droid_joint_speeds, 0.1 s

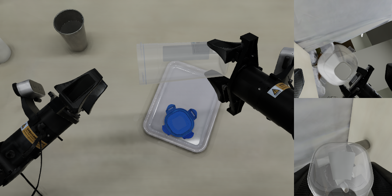R joints 20 60 -45 41 20 56, 301 -131 316, 73 54 -42, -47 -6 -88, 62. L joints -25 63 -15 26 -56 -94, 247 94 319, 68 -73 13, -27 -8 96, 99. Camera 46 -7 782, 35 1 -94, 3 -100 0

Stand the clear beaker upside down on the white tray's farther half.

[-0.17, 0.15, -0.19, -0.16, 0.28, -0.56, 0.49, -0.07, -0.01, -0.02, -0.05, 0.03, 0.02, 0.00]
